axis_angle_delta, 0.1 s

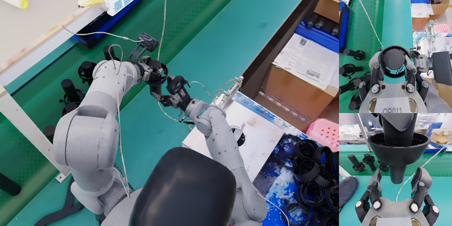R 432 376 269, 2 100 0, 100 -2 0, 85. L 438 397 362, 82 4 -57, 3 -100 -1, 52. Camera -63 -61 1164, 41 32 -86, 62 -79 0

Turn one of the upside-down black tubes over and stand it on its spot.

right rotation: -0.32 -0.33 0.89 0.1; gripper: 8.4
left position: 0.1 -1.8 0.0; rotation: -0.12 -0.01 -0.99 4.8; gripper: 1.2
